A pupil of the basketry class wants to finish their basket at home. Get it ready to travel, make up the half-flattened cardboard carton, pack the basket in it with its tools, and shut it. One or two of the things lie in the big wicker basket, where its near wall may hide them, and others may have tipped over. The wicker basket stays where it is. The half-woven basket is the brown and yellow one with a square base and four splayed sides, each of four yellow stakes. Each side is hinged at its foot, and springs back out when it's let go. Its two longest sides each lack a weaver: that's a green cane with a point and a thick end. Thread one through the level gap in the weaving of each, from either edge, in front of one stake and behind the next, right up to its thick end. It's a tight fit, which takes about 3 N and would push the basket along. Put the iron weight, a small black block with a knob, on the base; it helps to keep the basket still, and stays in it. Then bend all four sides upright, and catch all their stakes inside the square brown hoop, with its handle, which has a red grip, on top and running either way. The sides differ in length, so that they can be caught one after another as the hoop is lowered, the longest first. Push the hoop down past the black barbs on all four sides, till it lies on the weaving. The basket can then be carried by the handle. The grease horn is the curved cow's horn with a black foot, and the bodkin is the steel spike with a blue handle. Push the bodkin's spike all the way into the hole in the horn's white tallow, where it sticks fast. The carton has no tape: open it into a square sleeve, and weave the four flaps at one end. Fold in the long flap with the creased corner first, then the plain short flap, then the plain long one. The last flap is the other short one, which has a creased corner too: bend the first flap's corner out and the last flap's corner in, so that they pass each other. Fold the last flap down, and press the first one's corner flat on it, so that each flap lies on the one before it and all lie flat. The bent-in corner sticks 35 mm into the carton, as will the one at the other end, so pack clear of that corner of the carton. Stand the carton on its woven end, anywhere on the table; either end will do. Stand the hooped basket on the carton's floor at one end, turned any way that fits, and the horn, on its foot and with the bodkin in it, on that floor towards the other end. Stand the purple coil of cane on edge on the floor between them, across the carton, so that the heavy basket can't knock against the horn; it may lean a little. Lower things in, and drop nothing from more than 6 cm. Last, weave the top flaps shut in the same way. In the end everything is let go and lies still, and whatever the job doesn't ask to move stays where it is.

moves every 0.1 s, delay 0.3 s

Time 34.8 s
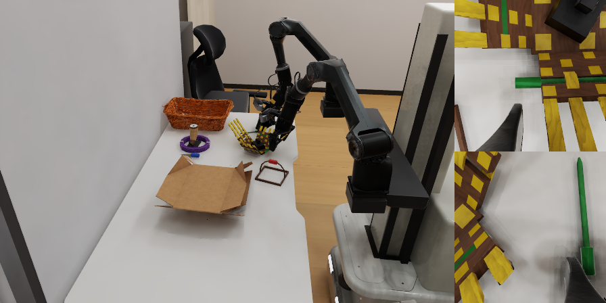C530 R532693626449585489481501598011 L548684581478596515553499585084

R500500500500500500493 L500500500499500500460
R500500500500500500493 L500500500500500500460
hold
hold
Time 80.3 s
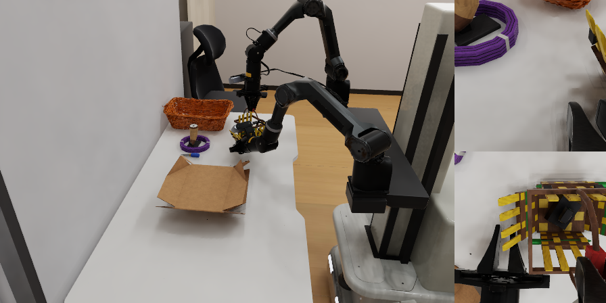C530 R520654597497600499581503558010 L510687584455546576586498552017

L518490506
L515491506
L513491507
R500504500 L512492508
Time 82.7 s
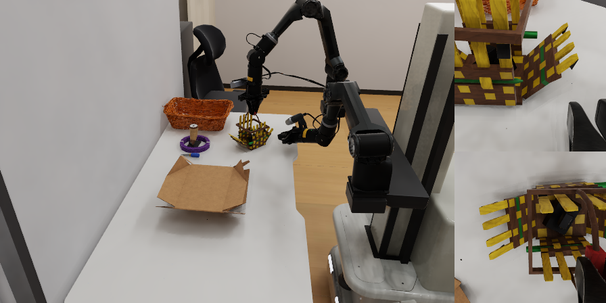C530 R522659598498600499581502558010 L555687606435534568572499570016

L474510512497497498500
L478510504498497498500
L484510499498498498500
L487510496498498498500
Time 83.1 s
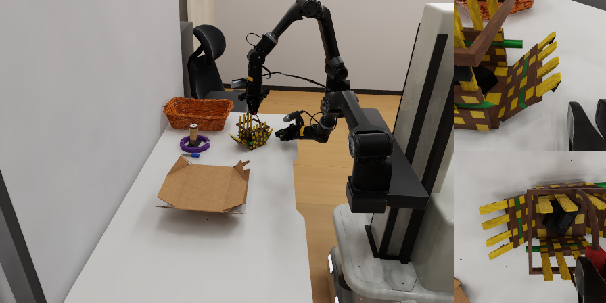C530 R522659598498600499581502558010 L552688614433534567570499571016

L488509496
L488508496
L488508496
L489507496
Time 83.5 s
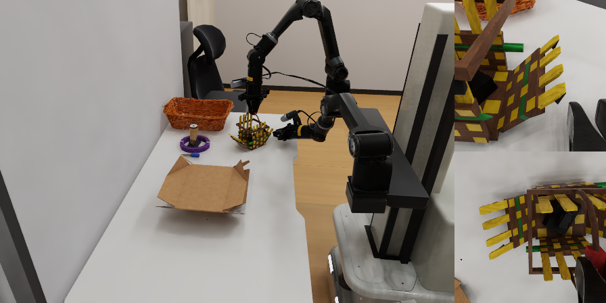C530 R522659598498600499581502558010 L551688614433535566570500571016

L493504497
L497502499
hold
hold
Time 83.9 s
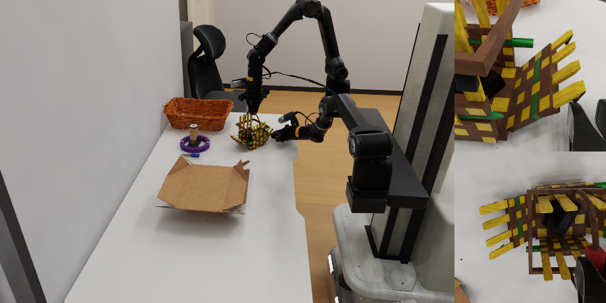C530 R522659598498600499581502558010 L548690613433536564569500572016

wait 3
R499496499500498500491 L506499495
R499491498500496500491 L511499490500498500500
R498487498500495500491 L517497478500496500500
R498485497500494500491 L522491471501495500500
R499490497500496499491 L505486460501499500500
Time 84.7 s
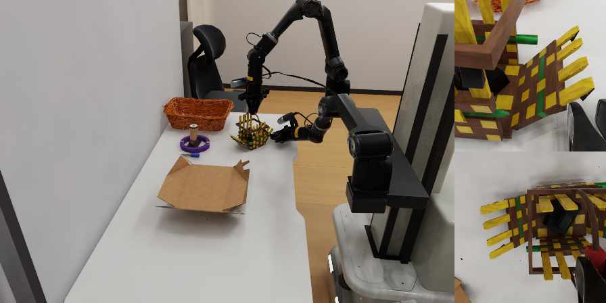C530 R521658598497600499580503559010 L548692612433538563569501573016

R500494498 L486482453501504499500
R500498498 L469481451501508499500
R500498498 L459480452502509498500
R500499498 L455481455501510498500
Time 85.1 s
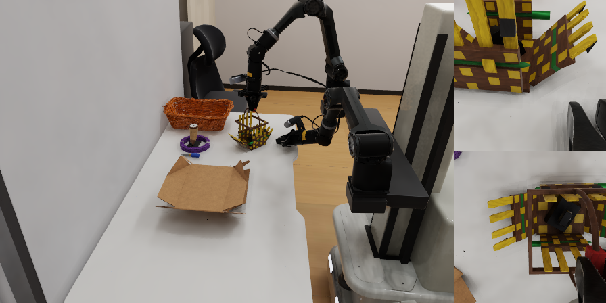C530 R521655598497600499578503562010 L552690599433541562568502573016

R501499498 L455483457501511498500
R500499498 L454487465501511499500
L453491471501510499500
L453495480501508499500
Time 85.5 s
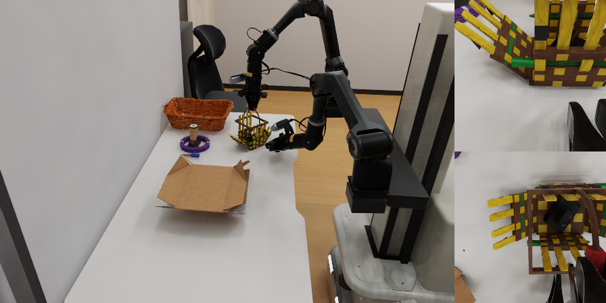C530 R521654598497600499578503563010 L536686581440545566575501567016

L453499485501507499500
L459501497500506499500
L464502508501505499500
L472504517500504499500
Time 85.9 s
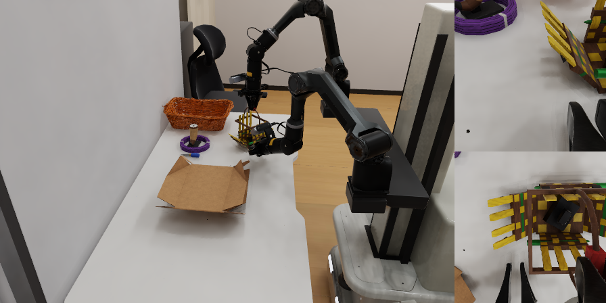C530 R521654598498600499578502563010 L519685572446546571580500561016

L478505521
L493502522
L506498521
L516494518
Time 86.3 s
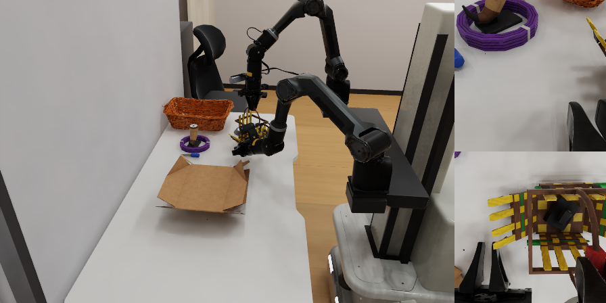C530 R521654598498600499578502563010 L507686576449545573582500558016

L521491516
L521488514
L519485513
L519487511
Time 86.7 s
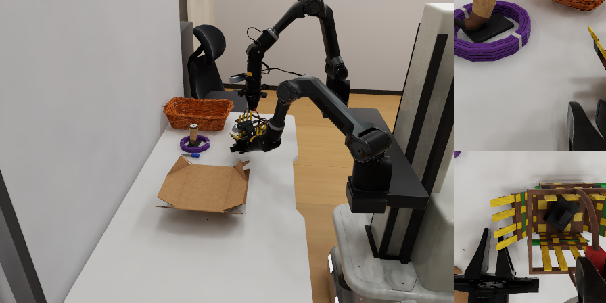C530 R521654598498600499578502563010 L509686582450547573582499557016

L519490510
L518493509
L517494509
L513495506
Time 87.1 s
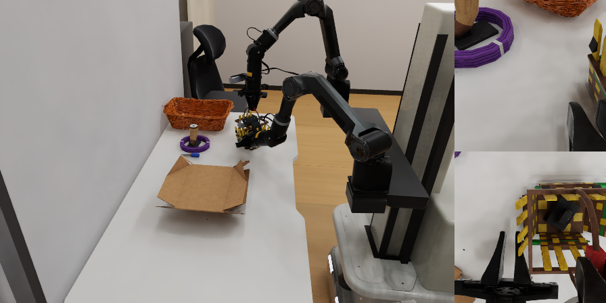C530 R521654598498600499578502563010 L514683585450546573582499557016

L509496504
L507497502
L506497502
L506497502
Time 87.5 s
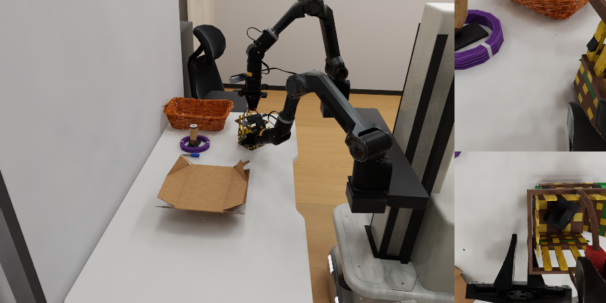C530 R521654598498600499578502563010 L517682587449546573582499557016

L506497502
L505497502
L503497501
L501498501
hold
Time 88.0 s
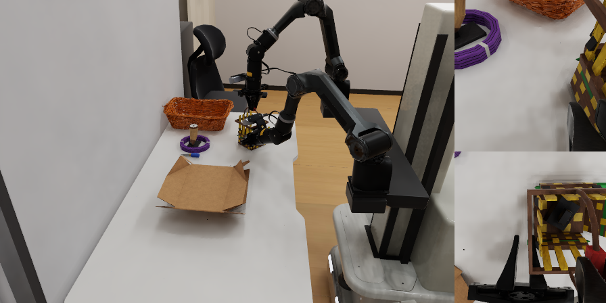C530 R521654598498600499578502563010 L518682587450546573582499557016

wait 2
R501504500
R501507500
R502511500
R503513500
R503511500
R503508500
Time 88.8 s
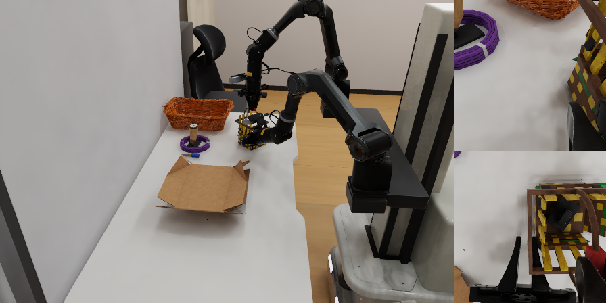C530 R521655598498600499578502563010 L518682587450546573582499557016

R503506500 L499500493
R503505500 L499501486
R503504500 L508501477501499500500
R503504500 L517502469
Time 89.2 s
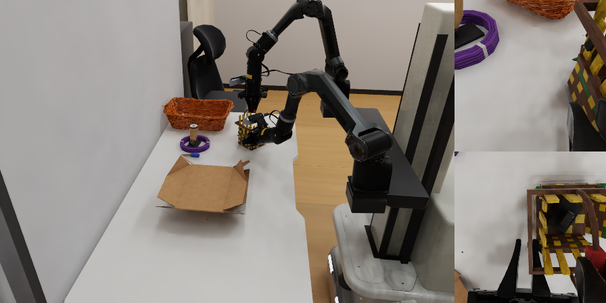C530 R521656598497600499578503563010 L518681587450546573582499557016

R504505502 L532503480501496500500
R506505504 L543503495502495501500
R507505505 L548503515503493501500
R508505505 L547506525502492502500
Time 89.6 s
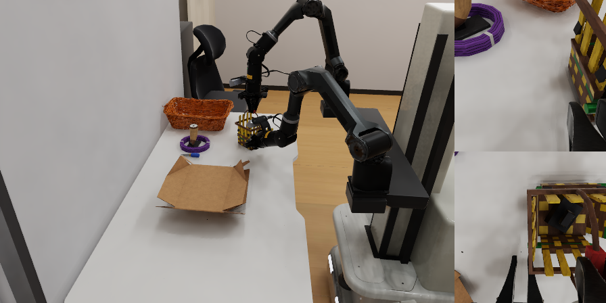C530 R521657597497600499578503563010 L524682579449546573582500557016

R506503505 L541512530501491502500
R504501504 L537514533501490501500
R502500504 L531517535501491501500
R502499504 L528520535500491500500
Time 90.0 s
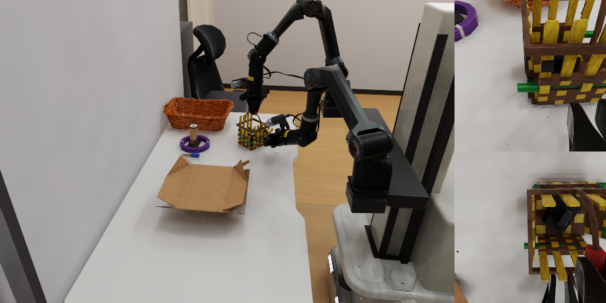C530 R523659598497600499577503563010 L541682588444542571578499562016

R502499504 L521521535499493500500
R502499504 L515521534498494499500
R502499504 L500517528497496499500
R501499503 L489513523497498499500
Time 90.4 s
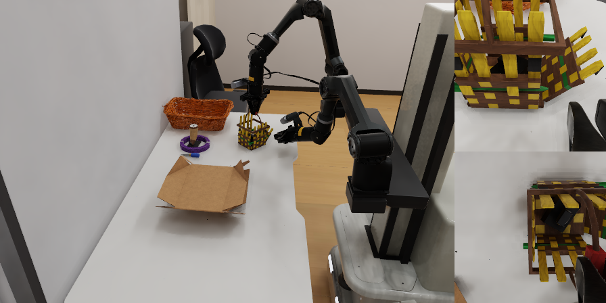C530 R523659598497600499577503563010 L552685602436538567572498569016

L481511519
L476510516
L474509503
L474508491
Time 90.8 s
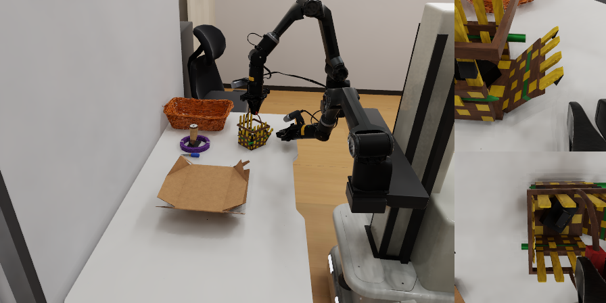C530 R523659598498600499577503563010 L553687613434538566570499571016

L479503484
L485496482
L487491483
L485491483
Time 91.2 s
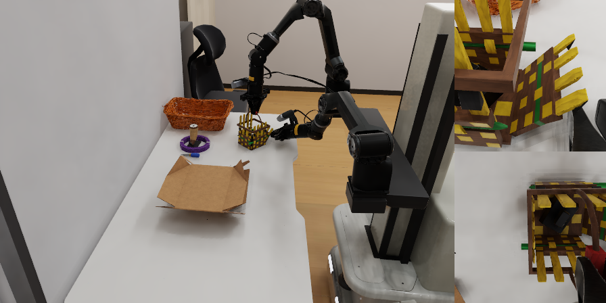C530 R523659598498600499578503563010 L546689612434540564570500572016

L482493485
L480496486
L483499490
L487500493
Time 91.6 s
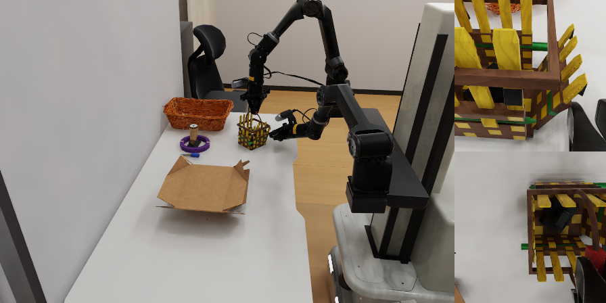C530 R523659599497600499578503563010 L545686608436540565571500571016

L489501495
L490501496
L490501496
L490501496
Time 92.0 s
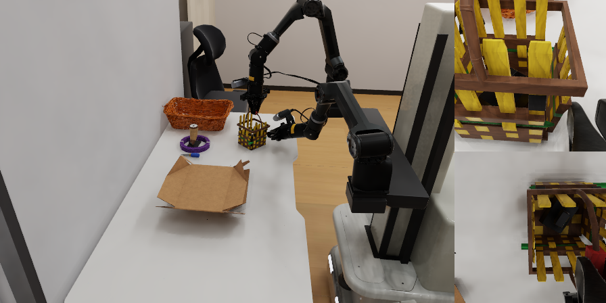C530 R523659599497600499578503563010 L543685606436540565571500571016

L492501496
L493501497
L496501498
hold
hold
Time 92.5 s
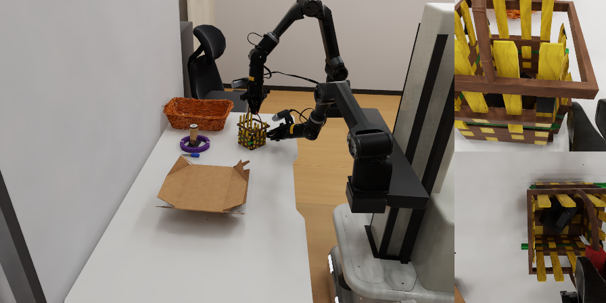C530 R523659599497600499578503563010 L542685606435540565570500571016

hold
R500503500
R500507500
R500509500
R500512500
R500511500
R501510501
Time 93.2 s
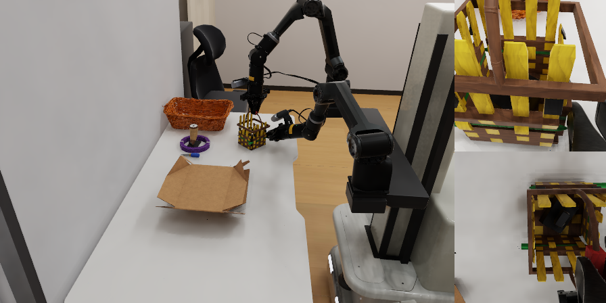C530 R523659599497600499578503563010 L541685605435540564570499571016

R500508500 L507500496
R500507500 L513501492
R500507500 L515500482
R500506500 L517500474
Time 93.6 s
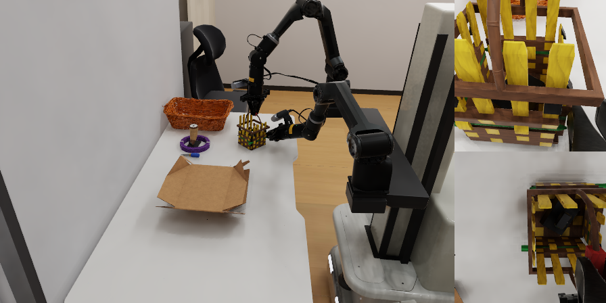C530 R523660599497600499578503563010 L541685605435540564570500572016

R501505500 L499495461500501501500
R502506500 L482491452
R500508499 L472478447497505505500
R499509498 L467468444494507508500
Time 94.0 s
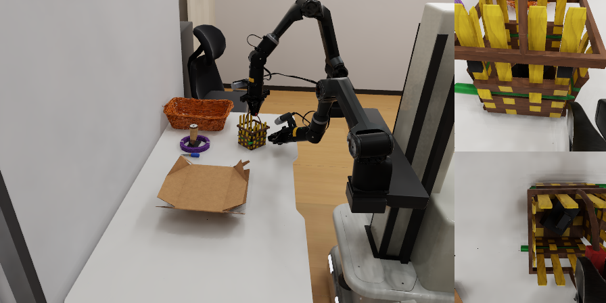C530 R523660599497600499578503563009 L544686595434541563569501572016

R498512498 L469460444491510510500
R498515498 L472457445489512511500
R499517498 L473457445488513512500
R499520498 L472458444487513513500
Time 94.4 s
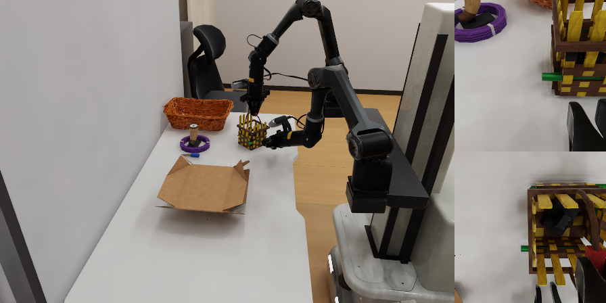C530 R523660599497600499578503563009 L532678575435541563573511568016

R499522498 L473460444486513513500
R499524498 L474461444486513513500
R499523499 L476465441485514513500
R499522499 L479470437484514512500
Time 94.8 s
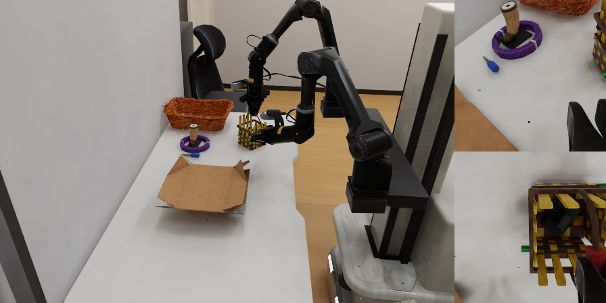C530 R523661598497600499578503563010 L521663554438542566578528556016

R498521499 L485480433483514512500
R498520499 L489487429483514512500
R498520499 L495496427483514512500
R498520499 L500502426484514511500
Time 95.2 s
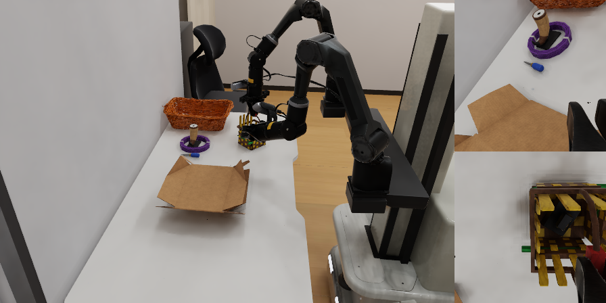C530 R523661598497600499578503563010 L511651532440543568579546540016

R498520499 L506510426484514511500
R498519499 L510514427485514511500
R498520499 L512517429487514511500
R498520499 L514521430488513510500
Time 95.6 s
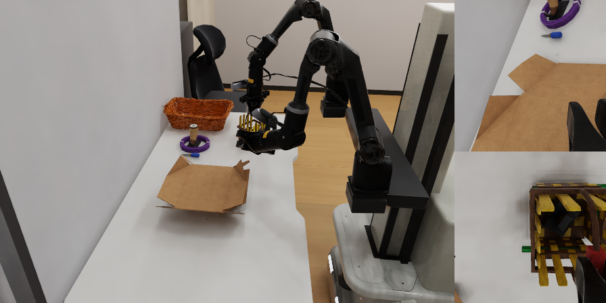C530 R523661598497600499578503563010 L508650505443547568576561521016

R498520499 L514522434488512509500
R498520499 L511520438489512509500
R498519499 L508516454492509507500
R498519499 L506512469494507505500
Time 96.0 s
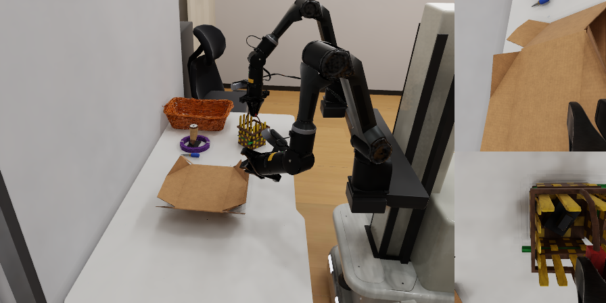C530 R523661598497600499578503563010 L511655479446550568570572503016

R498520499 L503507486497505502500
R499520499 L501504495499503501500
R498520499 L500503500
R498520499 L499503500
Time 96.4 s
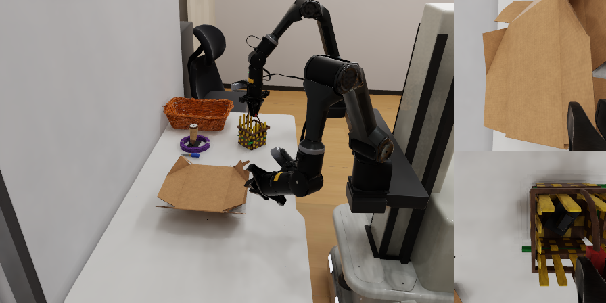C530 R522661598497600499578503563010 L513658466448551568565576493016

R498520499 L499504500
R498519499 L499504500
R498519499 L499503500
R498519499
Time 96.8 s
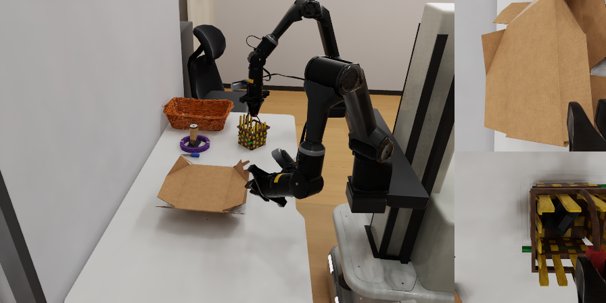C530 R522661598497600499578503563010 L513659466448551569564576492016

R499520499
R499520499
R499520499
R499520499
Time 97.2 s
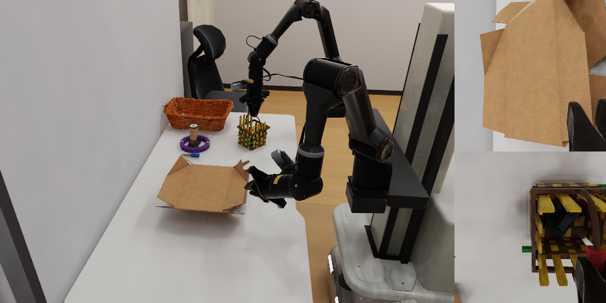C530 R522661598497600499578503563010 L513659466448551569564576492016

R499520499
R500500500
hold
R501504500
R501504500
R501504500
R501504500
R501504500
R501501500 L499498508501499499500
R502498500 L498496515502498498500
R502495500 L496490535505496495500
R501493500 L494485551508493493500
R501493500 L493481566510490491500
R501494500 L492479572511488489500
R501496500 L492480574512487488500
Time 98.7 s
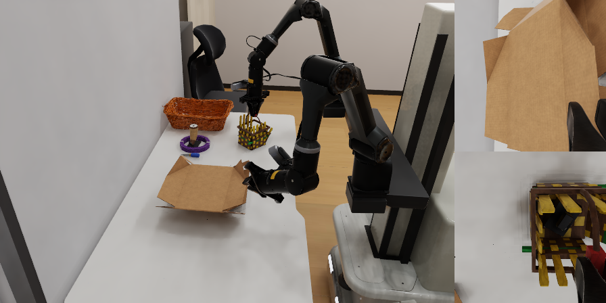C530 R522661598497600499578503563010 L511657475449549570566575496016

R501496500 L493482574513486487500
R501496500 L498488574513486487500
R501497500 L502494574513485486500
R501498500 L507502573514485486500
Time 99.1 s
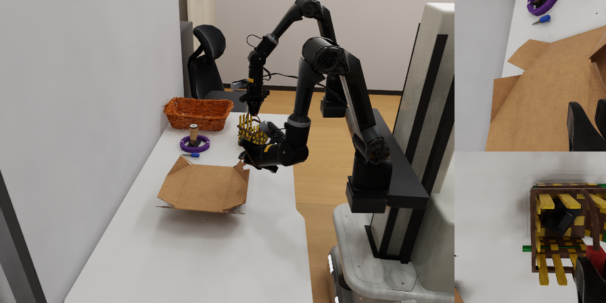C530 R522660598497600499578503563010 L509650503448546572574566511016

L509509573515484486500
L515520569515484486500
L520525567515484486500
L524529563516485487500
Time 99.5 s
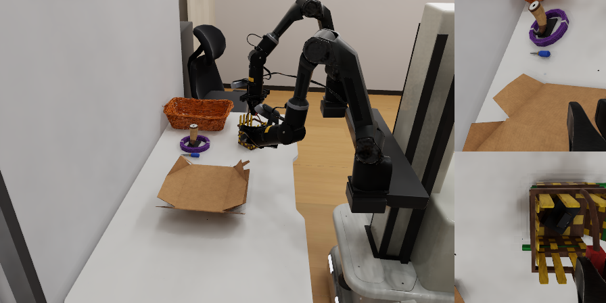C530 R523660598497600499578503563010 L514651529445545571581551530016

L527532560516485488500
L528534559516486488500
L529535558516486488500
L530535558516486487500
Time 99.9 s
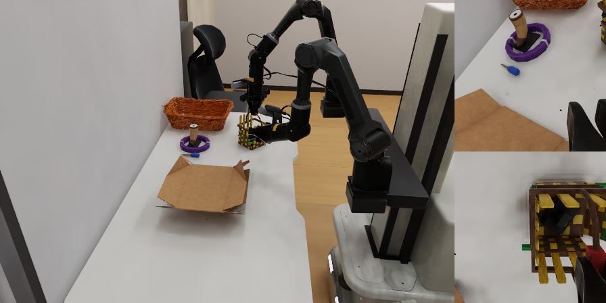C530 R523660598498600499578503563010 L523662552442544569581533548016

L531535558516486487500
L532533558514487488500
L533533556512488488500
L535527553507492492500
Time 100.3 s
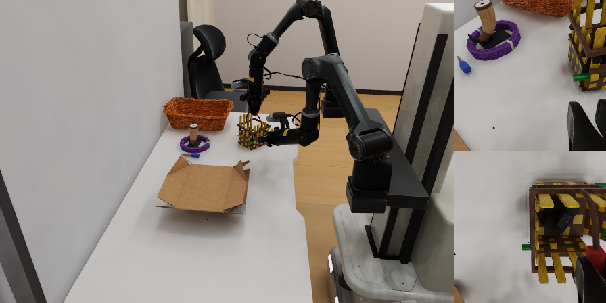C530 R523660598498600499578503563010 L534675573438540567577514563016

L535520550504495494500
L535515549501498497500
L535512548
L521509542
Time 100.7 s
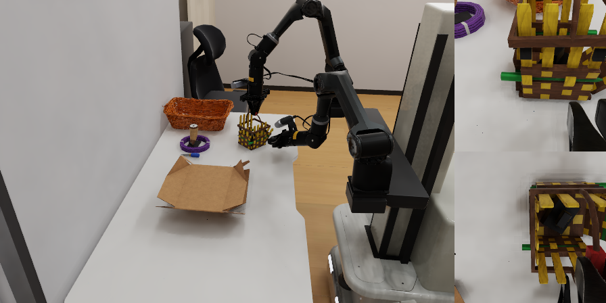C530 R523660598498600499578503563010 L545685592434538565571500571016

L507507537
L492504530
L485502525
L478501513
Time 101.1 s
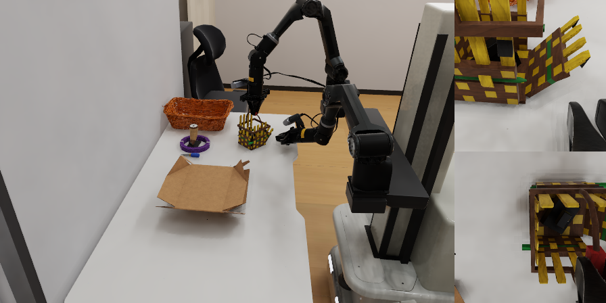C530 R523660598498600499578503563010 L553689607434538565570499571016

L476500504
L481496494
L487490490
L491485487
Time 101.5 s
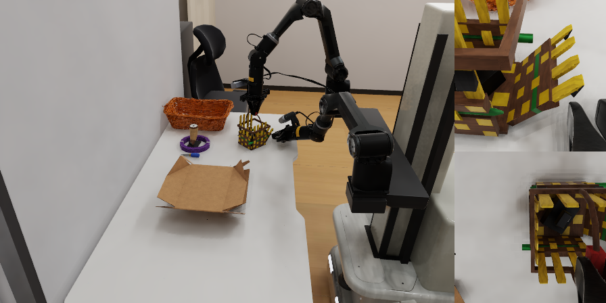C530 R523660598498600499578503563010 L547691612434539564570500572016

L491479488
L488479490
L486481492503499501500
L488485496503498501500
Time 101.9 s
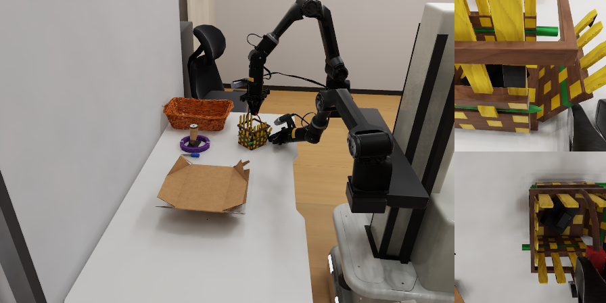C530 R523660598498600499578503563010 L545691607435542564571501571016

L491487499503498501500
L493488501503499501500
L493488501
L493488501
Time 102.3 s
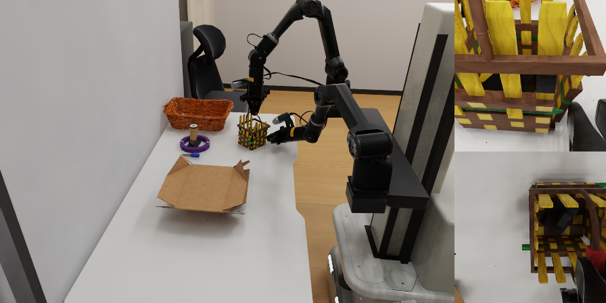C530 R523660598498600499578503563010 L543689605435542564571501571016

L493488501502498501500
L494490502
L496493501
L497496500
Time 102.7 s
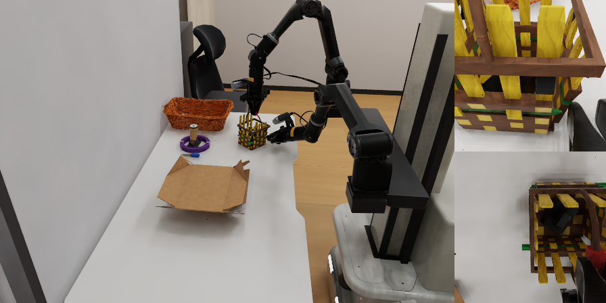C530 R523660598498600499578503563010 L543688605435541565571500571016

L498498500
hold
hold
hold
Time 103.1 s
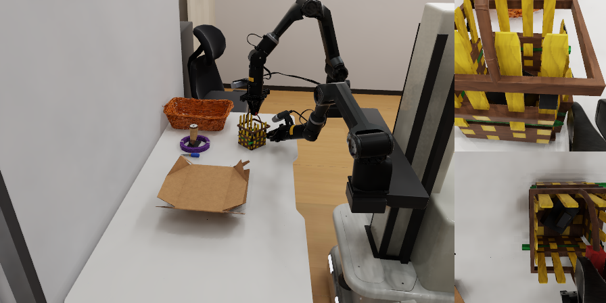C530 R523660598498600499578503563010 L542686606435539565570500571016

hold
hold
hold
R499502500499500501491
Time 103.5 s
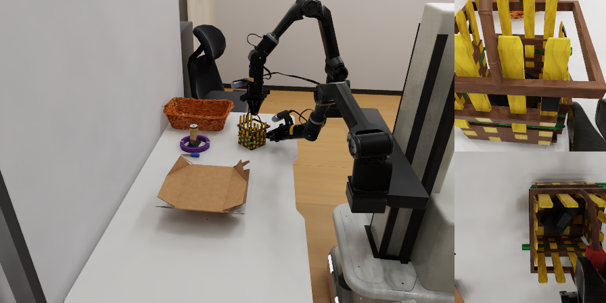C530 R523660598498600499578503563010 L542686606434539564570500572016

R498504500497500502491
R497506500497500502491
R498508500498501502491
R498510500
R498512500
R498510500
R499508500
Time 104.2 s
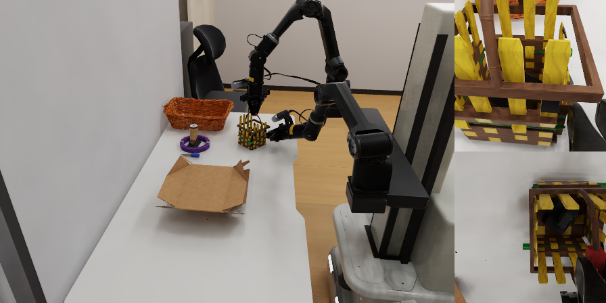C530 R523660598496600497577505563010 L541686606434539564570500572016

R499507500
R499506500
R499506500
R499506500
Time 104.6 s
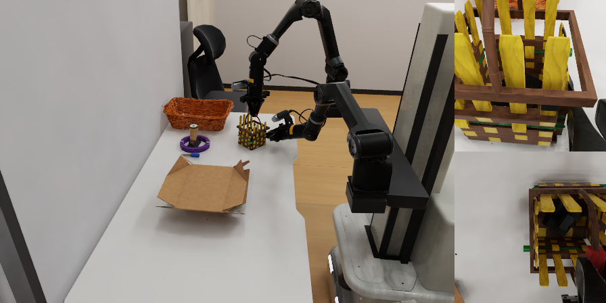C530 R523661598496600497577505563010 L541686606434539564570500572016

R499505500
R500503500
hold
hold
hold
